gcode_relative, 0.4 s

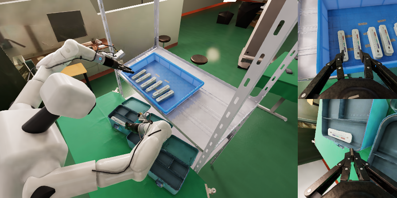R 424 39 142, -9 70 -71, 37 -63 -68, 0. L 674 297 380, 77 -13 -63, -15 -99 3, 44. Camera 178 -517 1047, 44 54 -72, 77 -64 0

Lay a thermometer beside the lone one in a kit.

T2 G91 G1 X48.7 Y21.7 Z-31.6 A-1.1 B-2.7 C10.5 S43.7
